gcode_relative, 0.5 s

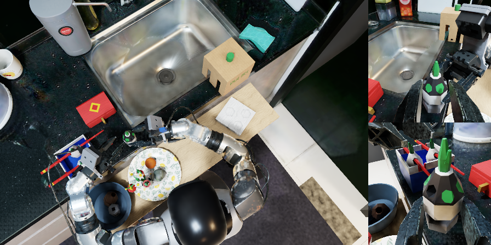R 308 123 89, 18 98 -8, 98 -18 -1, 38. L 287 162 150, 57 -81 -14, -82 -58 1, 29. Camera 4 45 1070, 29 -10 -95, -33 -95 0

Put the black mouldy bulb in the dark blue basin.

T1 G91 G1 X0.0 Y0.0 Z0.0 A0.0 B0.0 C0.0 S0.0
T2 G91 G1 X11.8 Y-18.1 Z-5.1 A0.0 B0.2 C-0.1 S28.0
